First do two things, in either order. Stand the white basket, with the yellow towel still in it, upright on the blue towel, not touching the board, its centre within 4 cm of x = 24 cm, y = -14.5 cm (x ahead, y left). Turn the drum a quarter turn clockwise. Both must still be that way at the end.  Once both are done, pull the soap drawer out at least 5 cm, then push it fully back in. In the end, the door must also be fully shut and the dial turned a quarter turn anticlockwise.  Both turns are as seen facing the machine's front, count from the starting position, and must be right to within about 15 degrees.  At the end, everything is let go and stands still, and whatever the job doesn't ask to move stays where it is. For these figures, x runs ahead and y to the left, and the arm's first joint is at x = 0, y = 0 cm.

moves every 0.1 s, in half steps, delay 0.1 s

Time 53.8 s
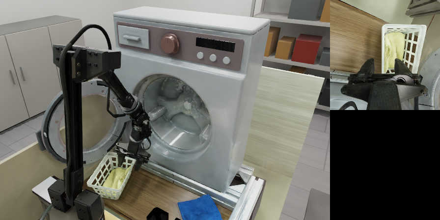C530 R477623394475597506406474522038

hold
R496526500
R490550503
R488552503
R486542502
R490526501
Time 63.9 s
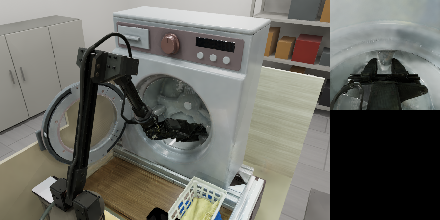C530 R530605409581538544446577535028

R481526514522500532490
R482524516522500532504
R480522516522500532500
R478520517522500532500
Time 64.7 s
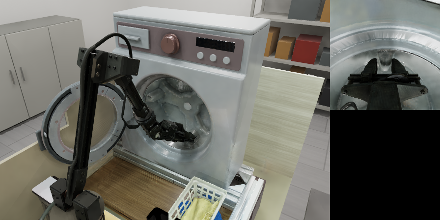C530 R521613415558555559420529552028

R472510521522502532490
R472508521522500532490
R470506523522500534504
R470504521522500534500
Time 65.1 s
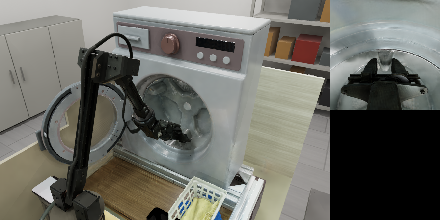C530 R515615419545558568416501555028

R470500521522500534490
R472498521520500534490
R472494521522502534504
R483496514514502519500
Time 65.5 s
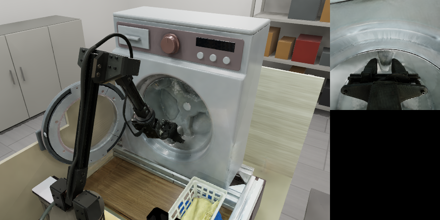C530 R510614422532556576420474553028

R485496514512500517490
R480494516517500524490
R479494514517500522504
R489496511510500513500
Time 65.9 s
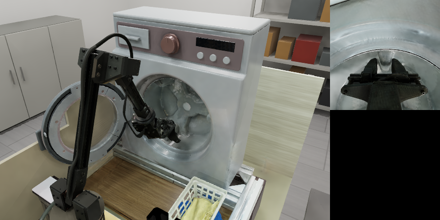C530 R507613424525554581424459551028

R484490516514500521500
R476484519522500532490
R483486514514500521504
R493494509507500505500
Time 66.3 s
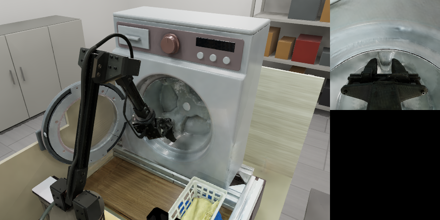C530 R504611426518549585431445547028

R495498507504500504490
R495498507
R497496506504500504504
R497498506
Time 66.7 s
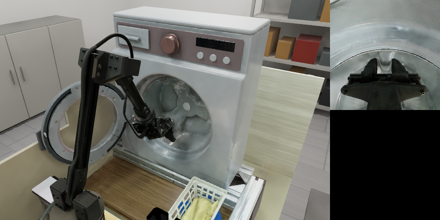C530 R504611426518549585432444546028

R497496506504500502490
R495498507502500504504
R497498506
R495498507504500504490
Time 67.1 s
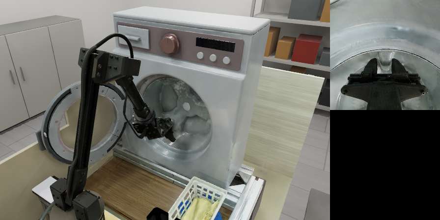C530 R504611426518549585432444546028

R497498506504500504514
R497498506502500504508
R496498504
R494500501
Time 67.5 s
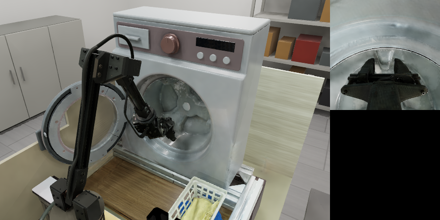C530 R504611427518547586433442546036

R494500501
R494500501
hold
R490474465500500496510
